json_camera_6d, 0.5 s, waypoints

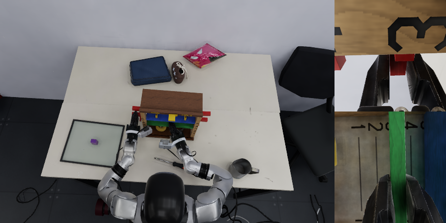R 14 55 1031, -40 -83 38, 1 -42 -91, 13. L -148 12 1047, 8 -90 42, -3 42 91, 16. Camera 1096, 2 -42 -91
{"right": {"position": [0.014, 0.055, 1.031], "rotation": [-0.915, 0.364, -0.177, 0.010, -0.417, -0.909], "gripper": 0.013}, "left": {"position": [-0.148, 0.012, 1.047], "rotation": [0.996, 0.086, -0.008, -0.028, 0.418, 0.908], "gripper": 0.016}}

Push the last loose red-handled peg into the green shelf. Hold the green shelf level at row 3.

{"right": {"position": [0.014, 0.055, 1.031], "rotation": [-0.915, 0.362, -0.178, 0.011, -0.417, -0.909], "gripper": 0.012}, "left": {"position": [-0.128, 0.014, 1.047], "rotation": [0.995, 0.097, -0.012, -0.030, 0.420, 0.907], "gripper": 0.011}}
